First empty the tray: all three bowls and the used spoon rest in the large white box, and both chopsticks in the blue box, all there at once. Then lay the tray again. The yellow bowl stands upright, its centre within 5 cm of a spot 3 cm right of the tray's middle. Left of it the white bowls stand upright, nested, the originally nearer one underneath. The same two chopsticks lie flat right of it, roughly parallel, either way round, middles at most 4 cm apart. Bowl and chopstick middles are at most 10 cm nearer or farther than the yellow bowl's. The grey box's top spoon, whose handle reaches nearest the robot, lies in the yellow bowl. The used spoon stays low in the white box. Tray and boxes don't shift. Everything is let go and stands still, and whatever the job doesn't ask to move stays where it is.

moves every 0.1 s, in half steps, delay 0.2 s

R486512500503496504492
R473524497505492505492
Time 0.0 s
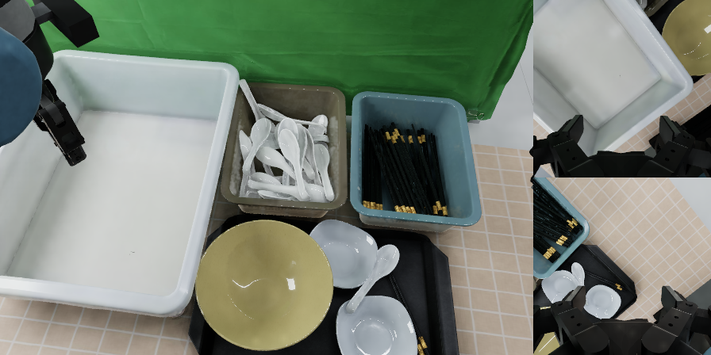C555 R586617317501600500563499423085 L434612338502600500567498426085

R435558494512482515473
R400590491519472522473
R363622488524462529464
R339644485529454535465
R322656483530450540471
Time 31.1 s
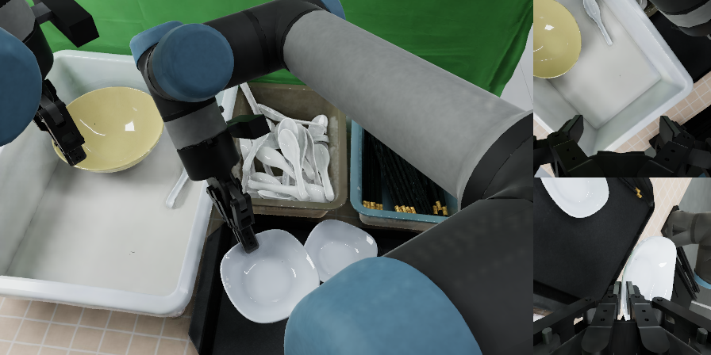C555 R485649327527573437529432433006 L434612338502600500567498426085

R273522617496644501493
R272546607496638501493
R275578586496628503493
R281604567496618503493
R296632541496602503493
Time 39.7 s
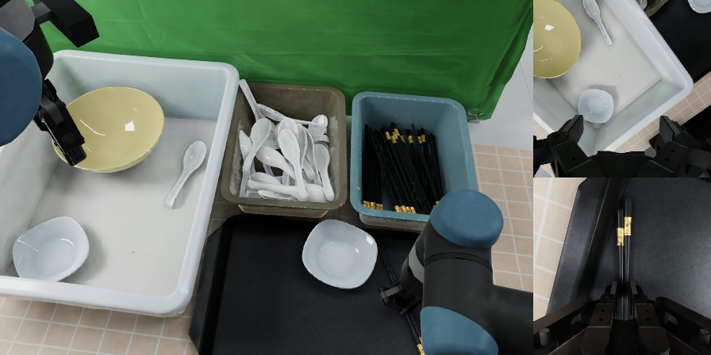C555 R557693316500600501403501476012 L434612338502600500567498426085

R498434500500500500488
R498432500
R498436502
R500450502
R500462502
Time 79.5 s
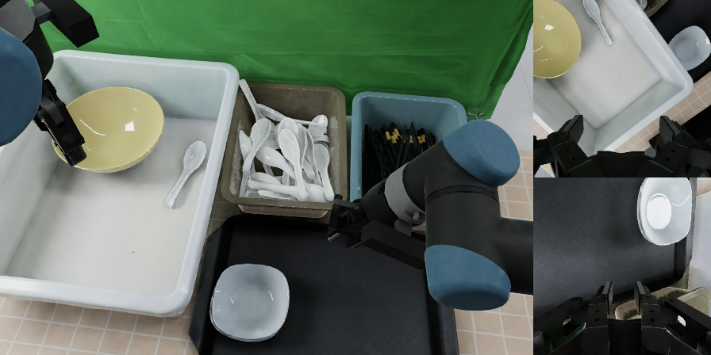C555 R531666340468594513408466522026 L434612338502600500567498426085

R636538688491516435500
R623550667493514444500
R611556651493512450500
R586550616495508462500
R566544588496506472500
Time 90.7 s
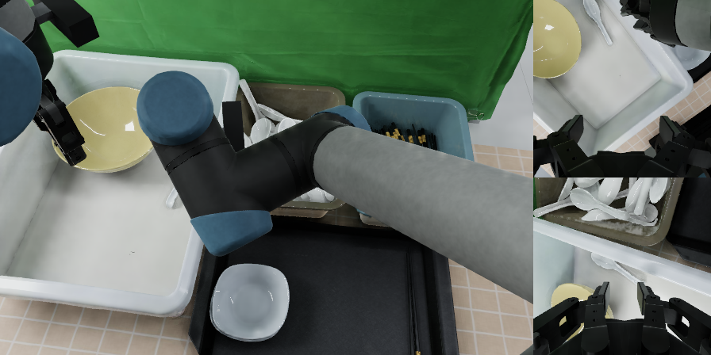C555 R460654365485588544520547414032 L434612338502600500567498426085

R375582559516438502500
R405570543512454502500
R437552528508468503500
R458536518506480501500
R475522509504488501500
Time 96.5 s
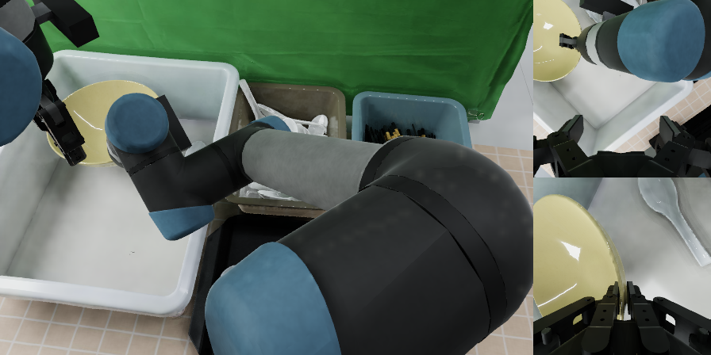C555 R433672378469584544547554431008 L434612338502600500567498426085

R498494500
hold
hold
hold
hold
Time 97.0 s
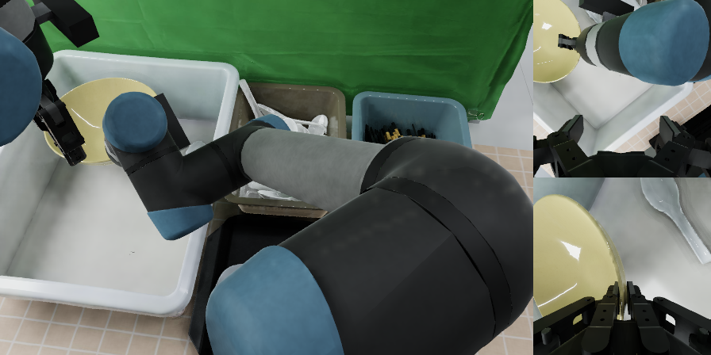C555 R433670378468583545547555431008 L434612338502600500567498426085

R510490497500498500492
R519480491500496500492
R549452475500490500492
R575426460500482500492
R611400441500474500492
R638382427500468498492
R660378416500464498492
R674378409500462500492
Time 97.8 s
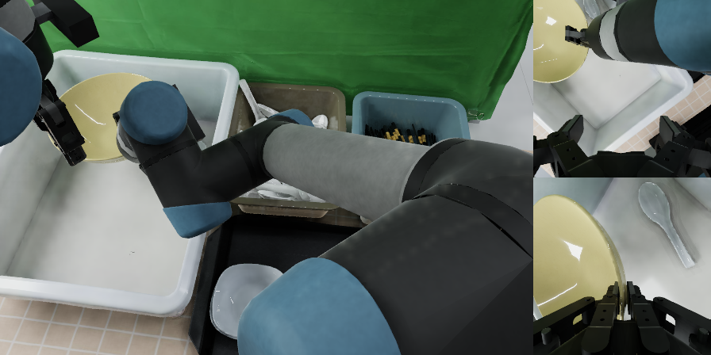C555 R443660373465583543552555435008 L434612338502600500567498426085

R685388403500460500492
R692400398500460500492
R702420395500458500492
R708438392500458500492
R711464389500458500492
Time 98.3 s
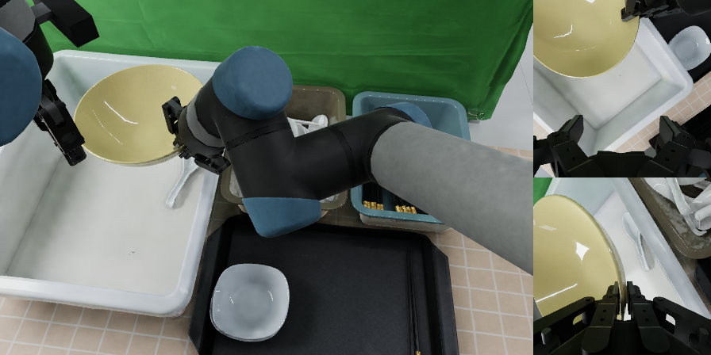C555 R470642359457583535565555447008 L434612338502600500567498426085

R713484387498458500492
R711514387498458500492
R709536388498458502492
R703562390498458502492
R697582391500460502492
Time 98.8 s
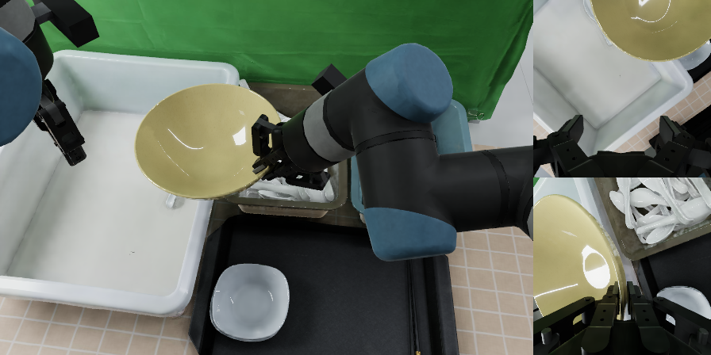C555 R502638343451584524575554463008 L434612338502600500567498426085

R688604395500460502492
R680622396500462502492
R668638399499462504492
R659648402499464504492
R638644413499468504492
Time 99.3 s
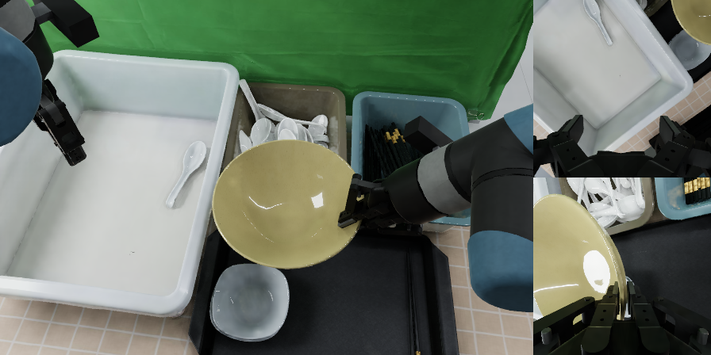C555 R529650330448584515581554478008 L434612338502600500567498426085

R621638422499470504492
R587620440498478502492
R561604456498484502492
R535580471498490502492
R518562482
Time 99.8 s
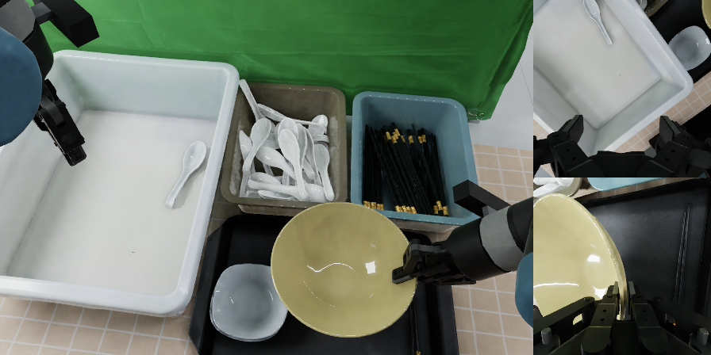C555 R550670318446584506583555491008 L434612338502600500567498426085

R509544489
R503532494
R501522496
R499516496
R497510496498500502518
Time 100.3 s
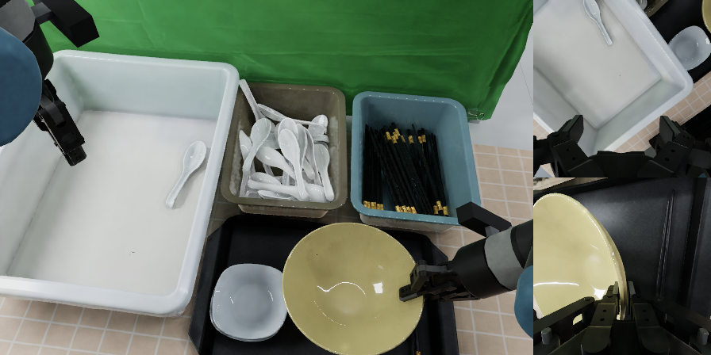C555 R553679316445584504583555494008 L434612338502600500567498426085

R497508496498500502518
R497506496498500502518
R497506496500500502518
R497504496500500502509
R498502498
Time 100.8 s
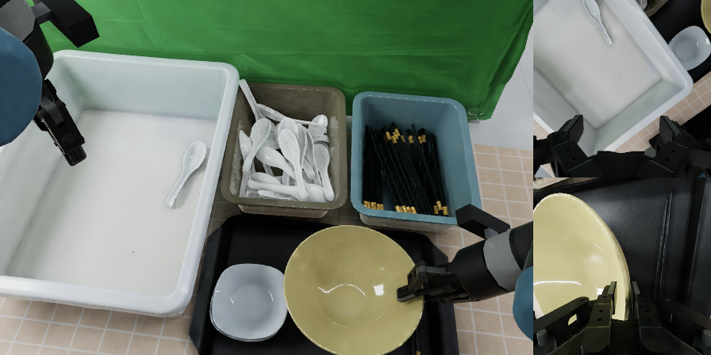C555 R553680315445584504583555494025 L434612338502600500567498426085

R500502498
hold
hold
hold
hold
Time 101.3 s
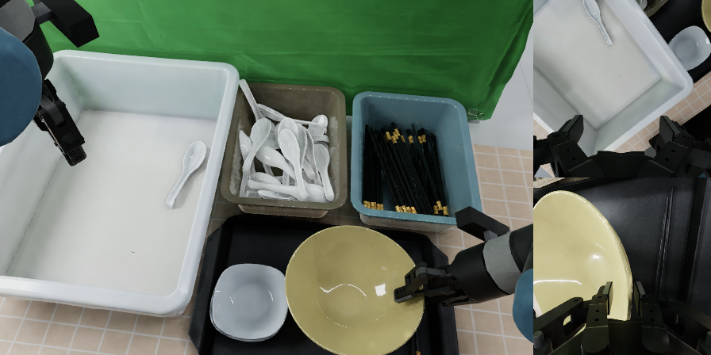C555 R553681315444583504583556494025 L434612338502600500567498426085

R510484501
R518470500
R538438499
R556410499500500498500
R543402519500498486500
R523400537501496476500
R474416576502490453500
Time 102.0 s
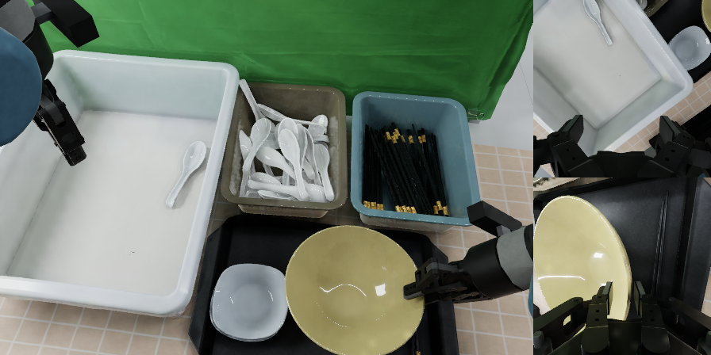C555 R557673315445583504583556494025 L434612338502600500567498426085

R428432610504486437500
R387454638508484422500
R355472658511482416500
R336490667515482413500
R323502671515482413500
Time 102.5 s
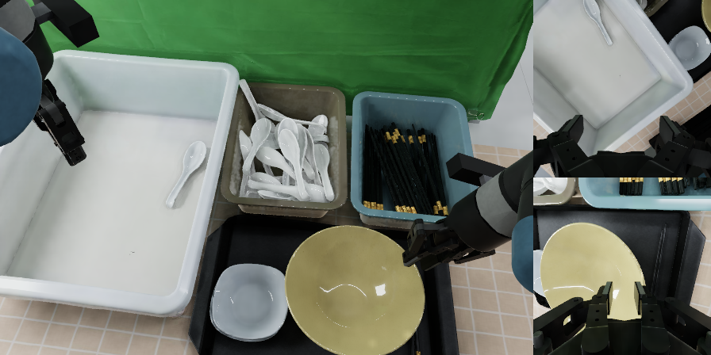C555 R553664326466594501594534499025 L434612338502600500567498426085

R317510669517482413500
R312516668517482413500
R321516657518484419500
R334516645516484425500
R362512617514486440500
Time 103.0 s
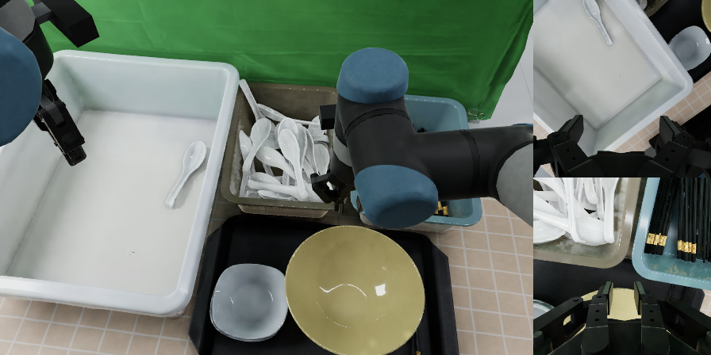C555 R526665353515599506598485510025 L434612338502600500567498426085

R389508593512490452500
R422506563508492467500
R447502543505494477500
R467500525504496487500
R482500515503498492500
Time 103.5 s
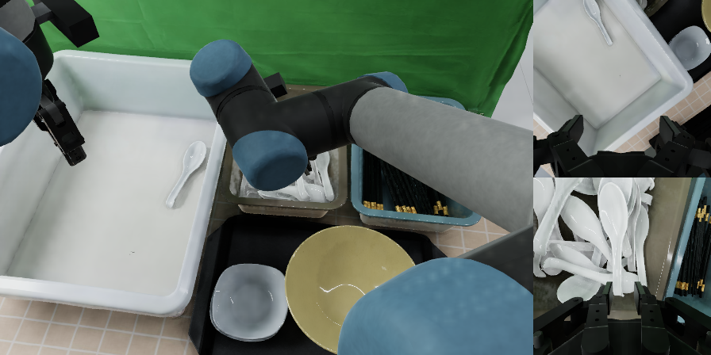C555 R509667368540591513590458514025 L434612338502600500567498426085

R489500508
R495498505
R496498503
R496498503
R496498503
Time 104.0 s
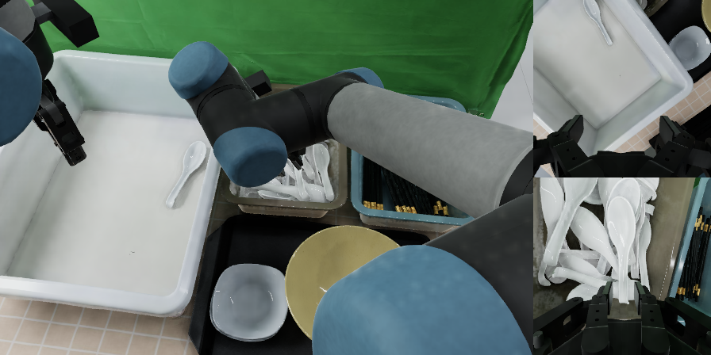C555 R507667370543589514588455514025 L434612338502600500567498426085

hold
hold
hold
hold
hold
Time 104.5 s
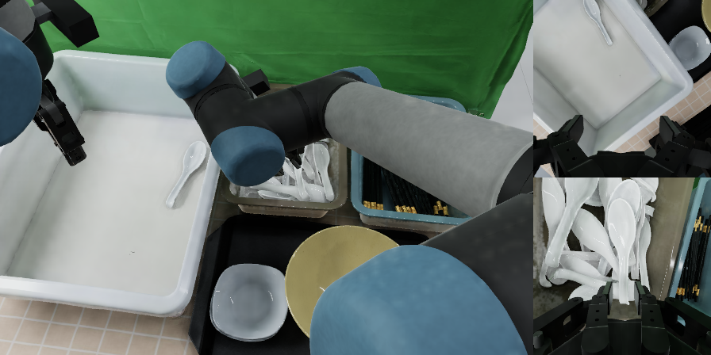C555 R507666370543589515588455514025 L434612338502600500567498426085

R508514501
R515528504
R521540505
R525550509
R525550507498502500500
R525546507
R521538505
R517532504
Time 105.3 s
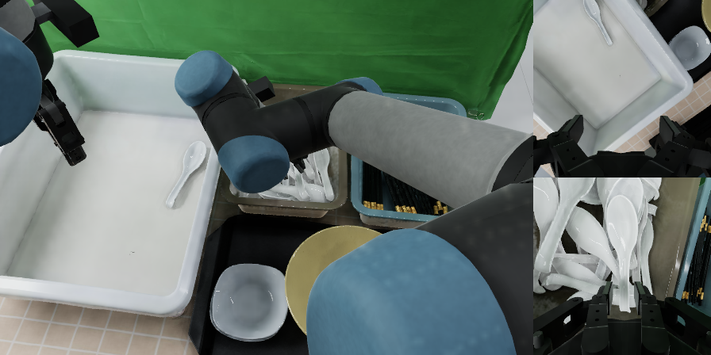C555 R509672371543589514588455514025 L434612338502600500567498426085

R514524502
R510518503
R508514501
R506510499
R504506499500500502474
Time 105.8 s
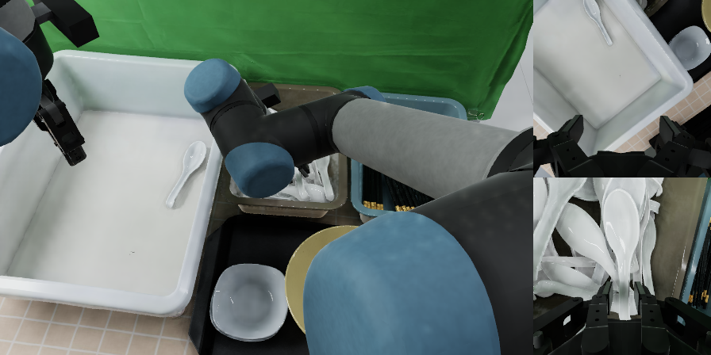C555 R511676372544589514588455513025 L434612338502600500567498426085

R504504499500500502474
R504504497500500500474
R504502497
R503492506500500500487
R504484514500500500487
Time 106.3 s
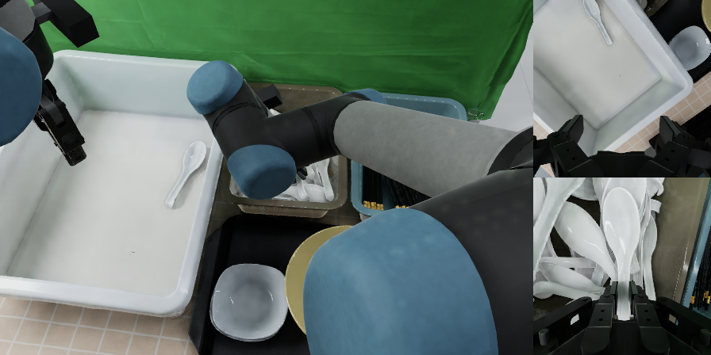C555 R511677372543589514588455513013 L434612338502600500567498426085

R504462516500500500487
R502440516
R502432514
R499430510
R499442508
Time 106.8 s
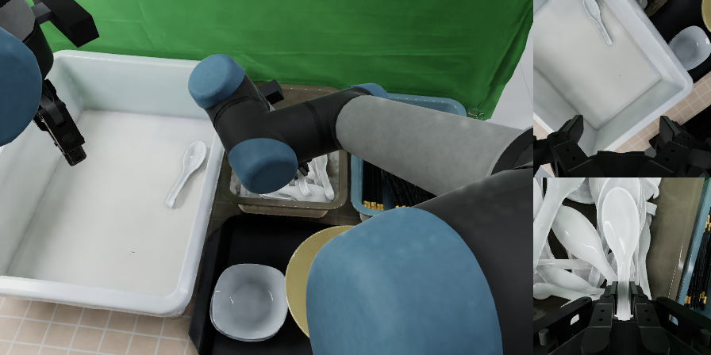C555 R512673373543589513588455514012 L434612338502600500567498426085

R499454506
R499468504
R499478504
R499484504
R499486504
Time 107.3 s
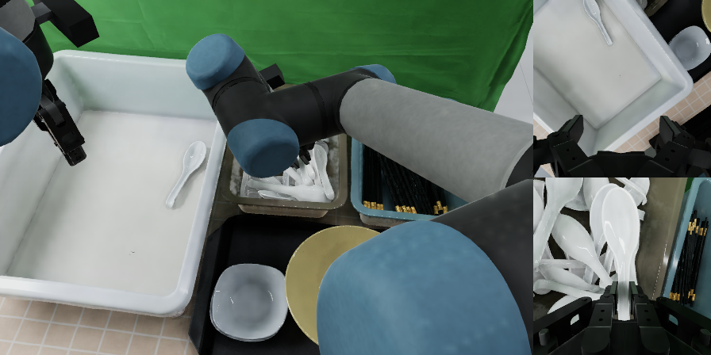C555 R512667374543589513588455514012 L434612338502600500567498426085

R499488504
R498490502
R498492502
R498496502
hold
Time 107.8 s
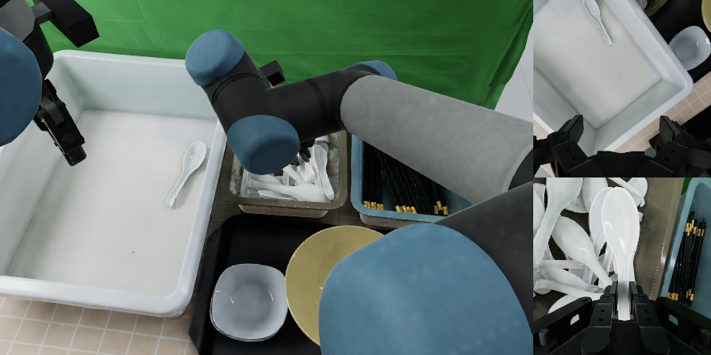C555 R512666374543589514588455514012 L434612338502600500567498426085

hold
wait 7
R506500483497500504490
R510498468495500507490
R526490424490498517490
R539482386485498526490
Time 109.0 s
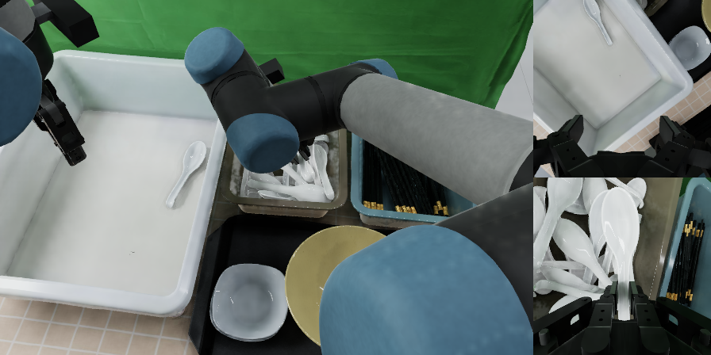C555 R512665374543589513589456514012 L434612338502600500567498426085

R556476341479498539490
R567472308474498548490
R576472284469498555490
R579474272467498559490
R578496268464496563490
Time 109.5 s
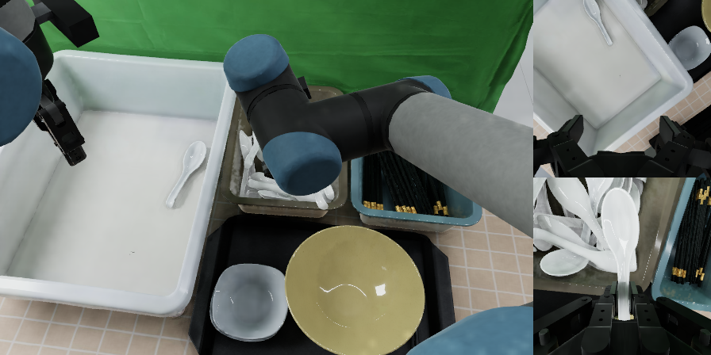C555 R518663356529595506594470517012 L434612338502600500567498426085

R576518268462496566490
R564556300464496563490
R552586330467498559490
R535596380476498546490
R520596421482500533490
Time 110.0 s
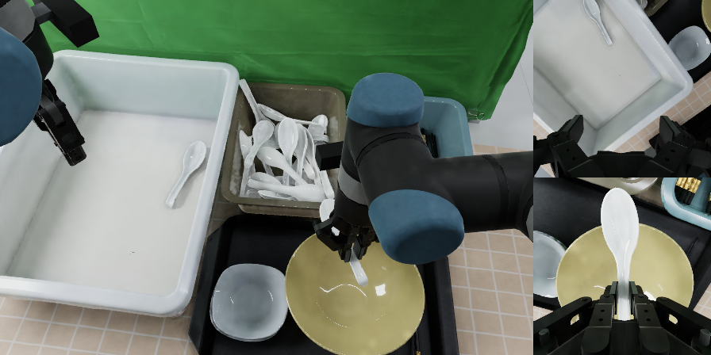C555 R531664323498599487598504522012 L434612338502600500567498426085

R510578454491500521490
R505562475494500513490
R502544488497500506490
R501532494
R501520496
